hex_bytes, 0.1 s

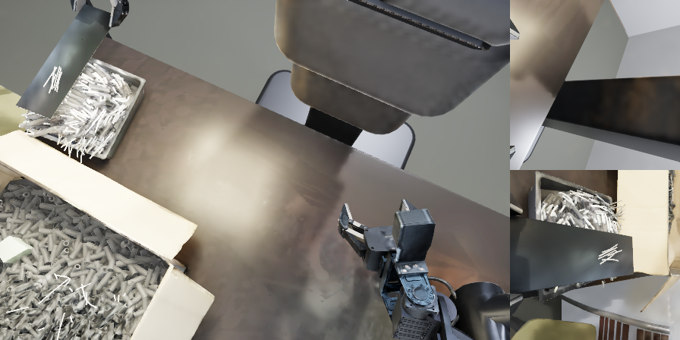R -317 724 514, -33 64 -70, -90 0 43, 76. L 209 731 135, -6 55 83, 100 0 7, 95. Camera 849, 0 96 26, 100 0 0

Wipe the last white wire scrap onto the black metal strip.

7F9808801797802794AD380080080080080080018B
